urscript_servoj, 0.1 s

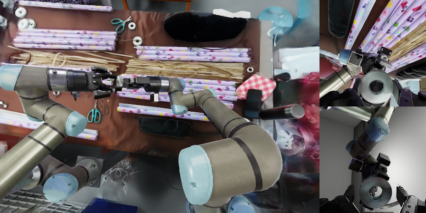R joints 108 -48 104 -140 33 -15, 471 149 297, -22 81 55, -1 -56 83, 74. L joints 70 -92 124 -164 -134 24, 469 161 305, 22 -81 -55, 90 39 -21, 56. Camera 309 -55 820, 15 7 -99, 11 -99 -5
servoj([1.8906, -0.8437, 1.8150, -2.4483, 0.5681, -0.2544]) # right
rq_move(40) # right
servoj([1.2247, -1.6125, 2.1695, -2.8595, -2.3361, 0.4153]) # left
rq_move(93) # left

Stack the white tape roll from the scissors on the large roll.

rq_move(157) # right
servoj([1.2189, -1.6070, 2.1711, -2.8662, -2.3323, 0.4095]) # left
rq_move(211) # left
